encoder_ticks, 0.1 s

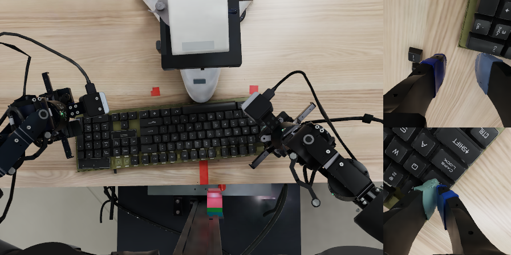R joints 6 45 -48 99 33 0 -46, 198 -134 39, 20 17 -97, 70 -71 2, 0. L joints -32 -63 65 87 -22 -31 38, 236 275 57, 14 2 -99, -96 -24 -14, 26. Camera 147 -7 853, 7 4 -100, -1 -100 -4
2120,2565,1500,3170,2426,2051,1521,0,1685,1332,2784,3034,1795,1692,2483,26

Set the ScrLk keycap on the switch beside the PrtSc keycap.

2120,2565,1500,3170,2426,2051,1521,0,1658,1349,2775,2945,1834,1686,2419,26
